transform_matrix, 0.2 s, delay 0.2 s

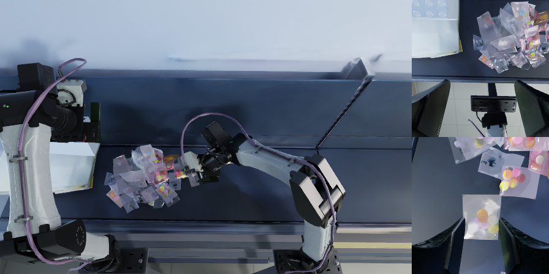R 268 44 72, -16 64 -75, 94 32 7, 45. L 275 363 312, 47 2 -88, 1 -100 -2, 87. Camera -83 35 898, 53 -1 -85, 1 -100 2
right matrix: -0.288 0.944 -0.163 0.268 0.694 0.323 0.643 0.044 0.660 0.072 -0.748 0.072; gripper: 0.045
left matrix: 0.881 0.012 0.473 0.275 0.003 -1.000 0.020 0.363 0.473 -0.016 -0.881 0.312; gripper: 0.087

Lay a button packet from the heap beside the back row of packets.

right matrix: -0.009 0.990 0.140 0.301 0.738 -0.087 0.669 -0.012 0.675 0.109 -0.730 0.089; gripper: 0.041
left matrix: 0.881 0.012 0.473 0.274 0.003 -1.000 0.019 0.363 0.473 -0.016 -0.881 0.313
